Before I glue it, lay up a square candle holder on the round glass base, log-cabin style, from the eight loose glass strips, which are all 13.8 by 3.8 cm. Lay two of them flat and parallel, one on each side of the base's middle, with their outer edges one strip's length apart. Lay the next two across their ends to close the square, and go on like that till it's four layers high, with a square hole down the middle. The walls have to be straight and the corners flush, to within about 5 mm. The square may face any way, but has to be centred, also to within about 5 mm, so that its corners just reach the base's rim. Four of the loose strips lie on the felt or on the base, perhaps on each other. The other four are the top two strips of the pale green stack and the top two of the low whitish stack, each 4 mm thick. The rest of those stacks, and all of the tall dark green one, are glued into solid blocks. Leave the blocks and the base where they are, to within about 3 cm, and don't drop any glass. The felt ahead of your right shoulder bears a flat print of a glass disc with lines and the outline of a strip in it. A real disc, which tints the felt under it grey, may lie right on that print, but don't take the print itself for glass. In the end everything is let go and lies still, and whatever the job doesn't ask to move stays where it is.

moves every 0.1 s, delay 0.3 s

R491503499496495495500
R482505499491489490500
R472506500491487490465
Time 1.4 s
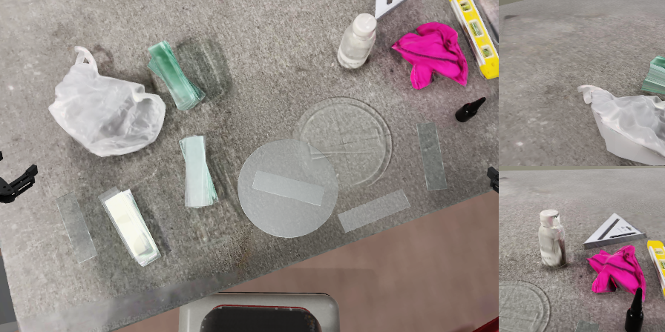C577 R604686295469557576592499538062e596666204 L394687295528559575593502464062e407669210

R468507499492489491465
R468508498493491492476
R469507499494491492494
R468508499494492492500
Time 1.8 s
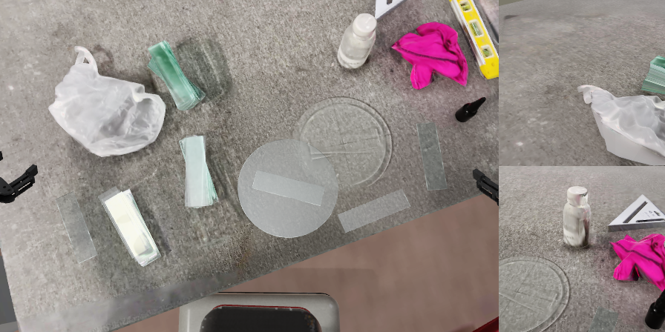C577 R596688294467568565586494550042e599664208 L394687295528559575593502464062e407669210

R465508499494491492500
R478505500496494495500
R478505500496494495500
R471508499494493494500
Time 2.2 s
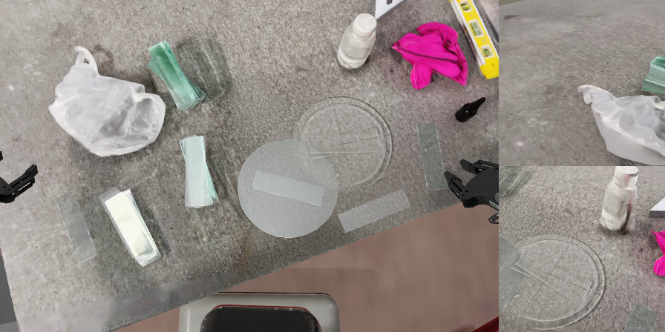C577 R583692293468578554578490561028e599664213 L394687295528559575593502464062e407669210

R464507500494490493500
R479504501497494495500e505493513
R478504500497494495500e505491515
R473507499494493493500
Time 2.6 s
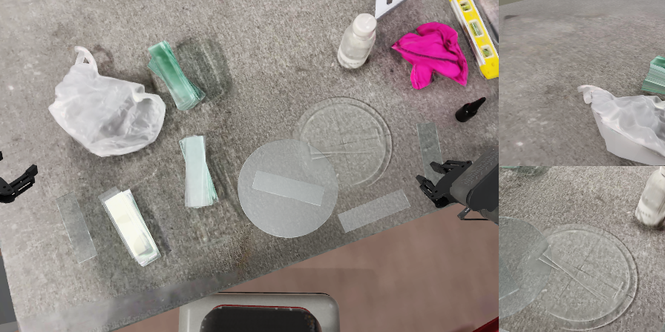C577 R571695293470584545571489569028e598663220 L394687295528559575593502464062e407669210

R464507500494490492500
R479503501497494495500
R477503500497494495500e500488521
R471507499494493493500e496484530
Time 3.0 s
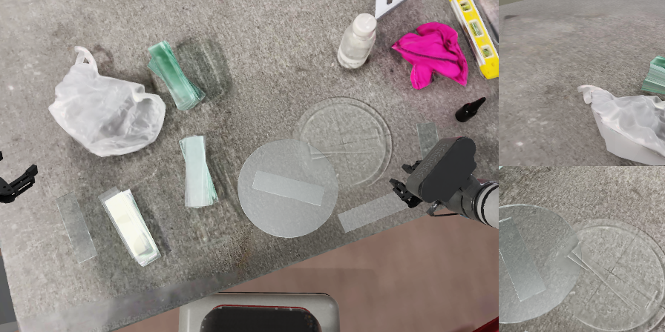C577 R561698292473590535563489577028e598660229 L394687295528559575593502464062e407669210

R465506501494490492500
R479503502497494495500
R476504501497494496500
R471508499494493494500e483485530
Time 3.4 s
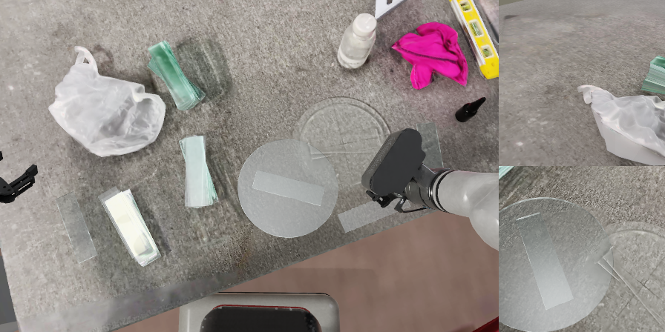C577 R551700291477593528556490582028e596657239 L394687295528559575593502464062e407669210

R461507499494490493500e476480536
R478502501497494496500
R477503500497494496500
R471507498494492493500
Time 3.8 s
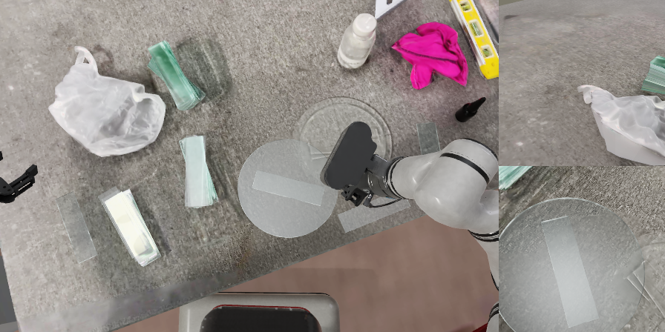C577 R541703291483597519547492588028e589653251 L394687295528559575593502464062e407669210

R462507498494490493500e461483527
R475504500496494496500e477485517
R480504500497495497500
R481507499497495496500
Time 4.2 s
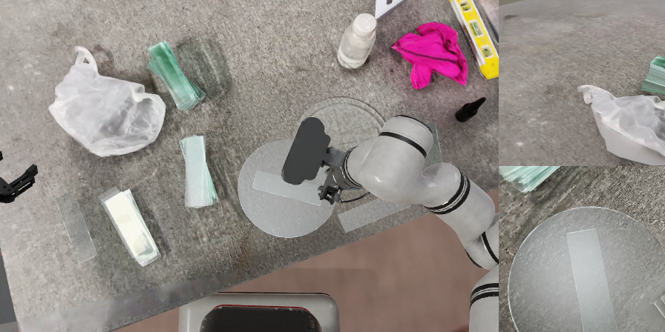C577 R529706291491599509536495593028e578647261 L394687295528559575593502464062e407669210

R478507498497494496500
R483505499497495497500
R487503499498497498500
R491505499
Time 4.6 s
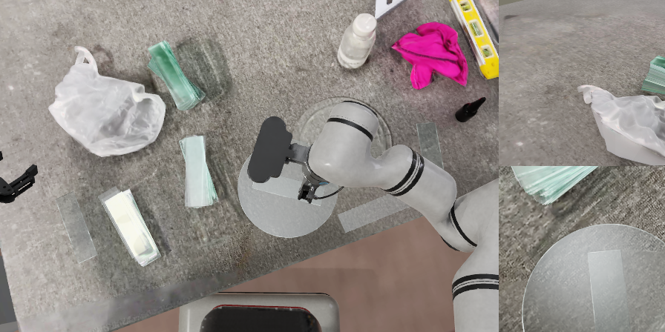C577 R521708290496600504530497595028e569643266 L394687295528559575593502464062e407669210

R494507499
R496506500499499499500e497497502
R496506500e497496502
R495504500
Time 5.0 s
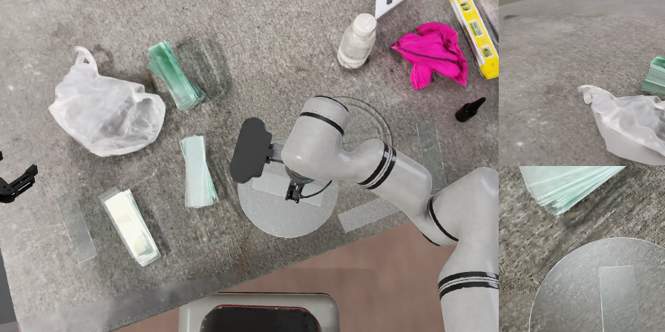C577 R516710290499600501526499596028e562642268 L394687295528559575593502464062e407669210

R496505500
R496505499500499500500
R498503500
hold
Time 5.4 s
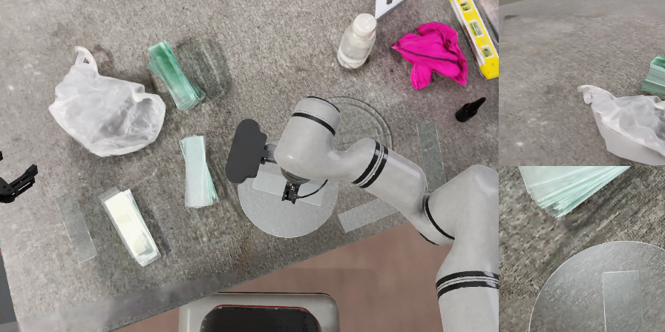C577 R515713290500600500526500597028e561642268 L394687295528559575593502464062e407669210

hold
hold
hold
R499503500
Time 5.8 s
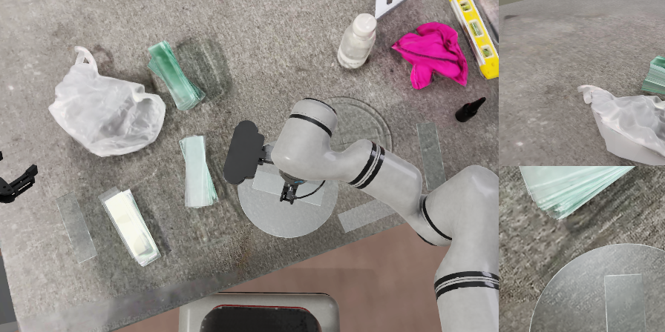C577 R514713290500600500525500597028e560642268 L394687295528559575593502464062e407669210

R498505500
R499504499
R500504499
R500505500
R499505500
R500505499
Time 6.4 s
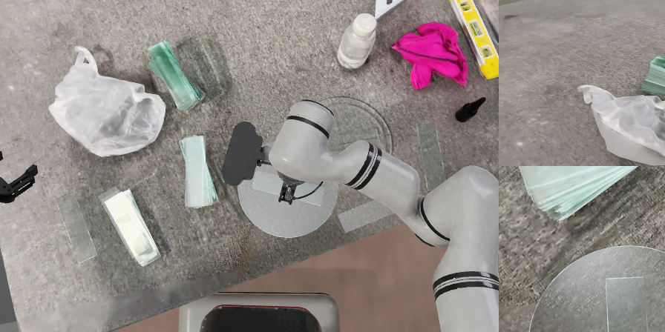C577 R514715290500600501525499597028e559642268 L394687295528559575593502464062e407669210

R500504499
R500503499
hold
R501502500
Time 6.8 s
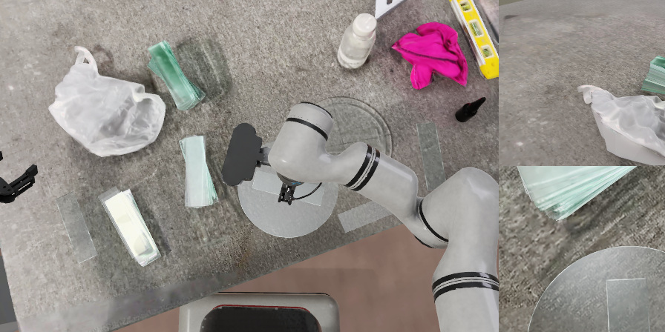C577 R513717290500600501525499597028e559643267 L394687295528559575593502464062e407669210

R501502500
R501503500
R500503499
R500502499
R500500500
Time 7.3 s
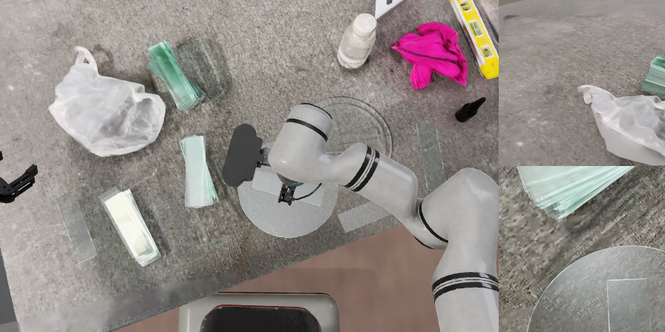C577 R513717290500600501525499597028e559644267 L394687295528559575593502464062e407669210

hold
R500499500
R500498499
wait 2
R500498500
R500496500
R500496501500500500527
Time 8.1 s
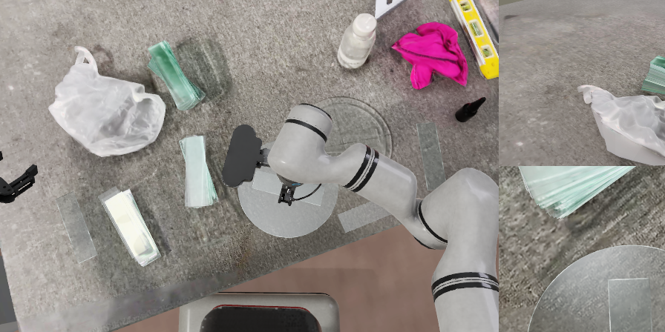C577 R513717290500600500525500597027e559644267 L394687295528559575593502464062e407669210

R500498501500500500527
R501500500500500500518
hold
hold
hold
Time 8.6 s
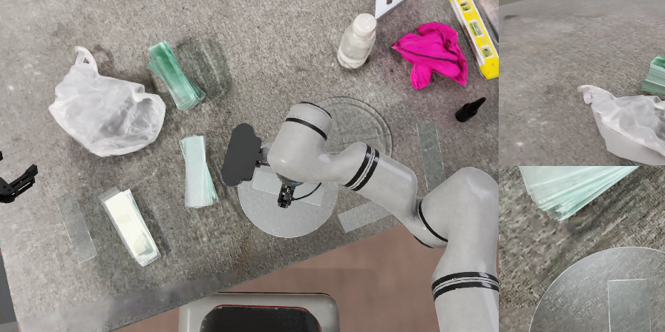C577 R513716290500600500525500597052e559643267 L394687295528559575593502464062e407669210

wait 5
R499501500
R499503499
R499504499
R499505499
R499503500
hold
hold
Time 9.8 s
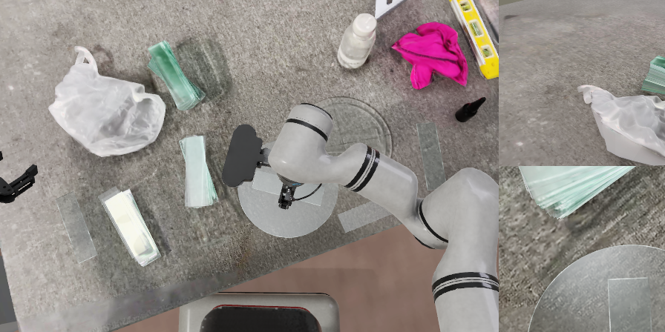C577 R514717290500600500525500597054e559644267 L394687295528559575593502464062e407669210

hold
R499501500500500500474
R499501499500500500474
R500500499500500500483
R500500500500500500491
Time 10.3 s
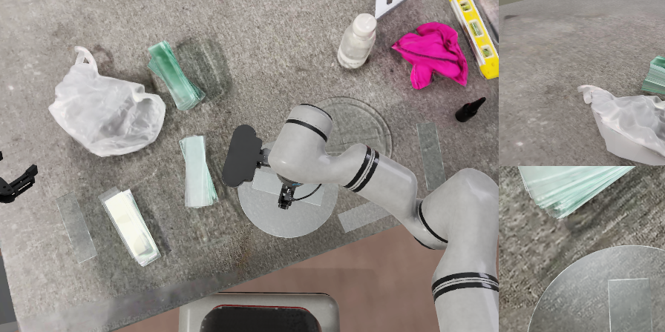C577 R513718290500600500525500597050e559644267 L394687295528559575593502464062e407669210

R500500500500500500491
R500500500500500500491
R500494500 L502504496493495500500
R500488500 L505508492487489499500
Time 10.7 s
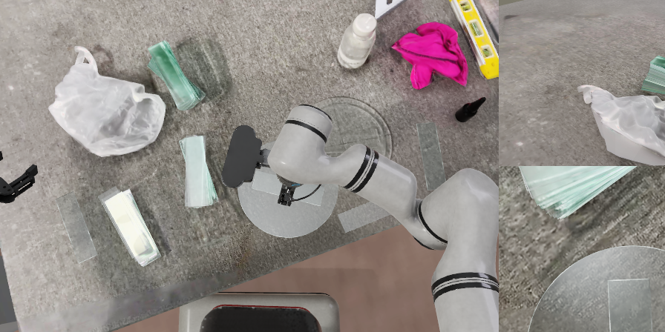C577 R513718290500600501525499597038e559644267 L394687295528559575593502464062e407669211

R501487503500503500490 L507510490485489500500
R503491504500507500490 L506512490484489500500
R505493505500509500490 L507513488484488501465
R505494507500508500490 L508513486485488501465e493495500
R507495508500508500490 L510515484485488500476e491494498
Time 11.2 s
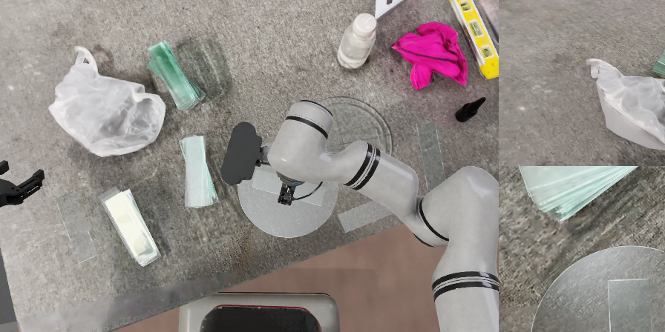C577 R514715290500600500527500596038e559642268 L396691291519572567597494479062e407669212

R507496508501508500490 L507516482485488501493
R508498508500509500490 L508516483484488501500
R508499509500509500490 L510515484484489500500e492492512
R507499509500509500490 L510514484485489500500e490490511
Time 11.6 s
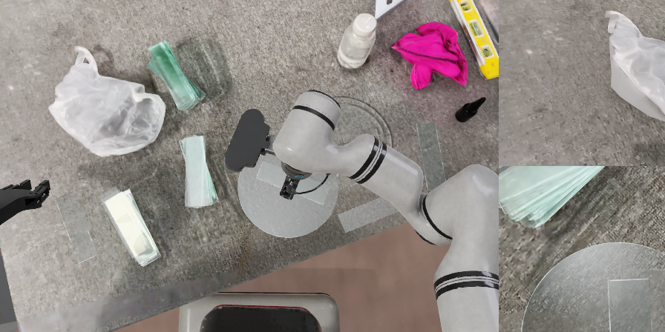C577 R516713292500600500538500592038e560641268 L400697285509586551600490499029e405667214

R506499508501508501490 L507514483485488500500
R506499507501508501490 L507514486485488500500
R506499506500508500490 L508513488485489500500
R503499505500506500490 L506507493491494500500e489488507
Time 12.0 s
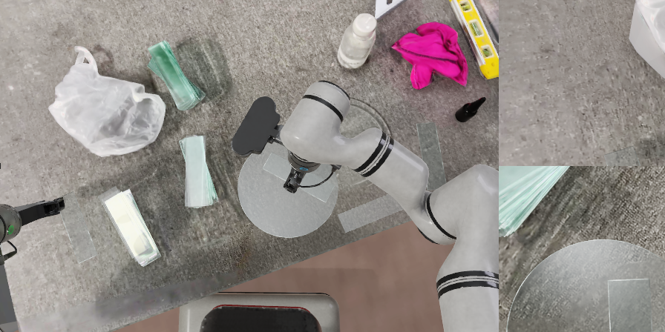C577 R518713295500600500549500587038e561641268 L405704278503595531598491519028e402665219

R502499505501505500490 L502505494492494500500
R503499505501506500490 L502507493490492500500
R503499504500505500490 L504505495492494500500
R503500504500505500490 L502504497495497500500
